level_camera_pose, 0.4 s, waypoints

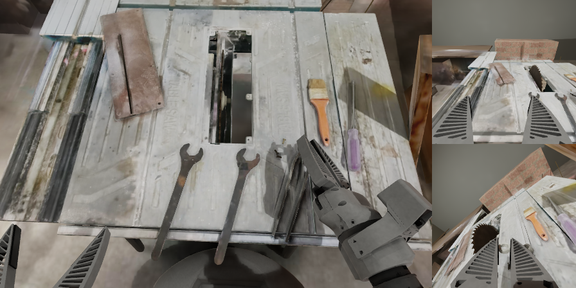R 176 469 195, -22 32 92, 78 62 -3, 24. L -227 385 24, 2 39 92, 100 1 -3, 119. Camera 551, -1 92 39, 100 1 0
R544617299478532592578562497024 L443596256502539592600501497119

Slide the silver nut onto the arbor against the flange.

R529617312485550586553577465012
